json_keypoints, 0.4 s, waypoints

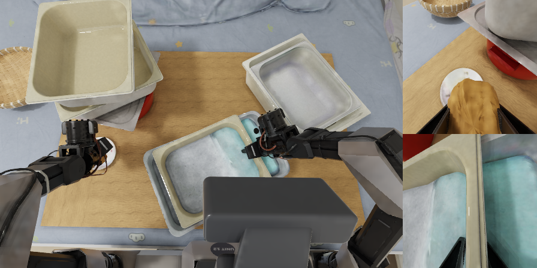R 322 -106 83, 7 43 -90, 38 -84 -37, 16. L 313 389 133, 35 29 -89, 62 -79 -1, 45. Camera 178 52 763, 29 0 -96, -1 -100 0
{"right": {"points": [312.7, -158.2, 191.1, 314.8, -91.2, 90.0, 328.5, -121.4, 76.6]}, "left": {"points": [270.8, 354.0, 240.0, 333.0, 363.5, 132.7, 292.6, 414.8, 133.7]}}

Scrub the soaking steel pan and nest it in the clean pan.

{"right": {"points": [312.7, -158.1, 191.3, 317.7, -97.7, 87.2, 325.4, -114.6, 79.7]}, "left": {"points": [258.8, 259.4, 253.3, 313.7, 242.8, 145.2, 307.6, 290.9, 145.6]}}
